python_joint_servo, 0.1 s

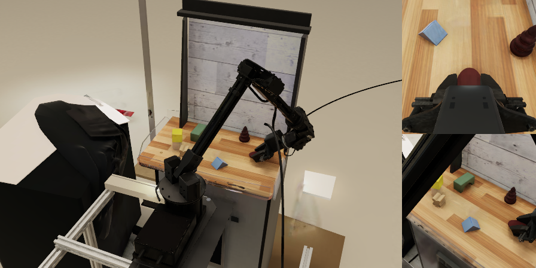R joints -36 40 8 40 78 -147, 296 -102 24, 2 74 -67, 100 -3 0, 31. Camera -589 -269 723, 76 29 -58, 36 -93 0
arm.servo_j([-0.621, 0.701, 0.138, 0.693, 1.370, -2.563])
arm.gripper.move(0.031)

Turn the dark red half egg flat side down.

arm.servo_j([-0.521, 0.525, 0.255, 0.546, 1.158, -2.426])
arm.gripper.move(0.020)
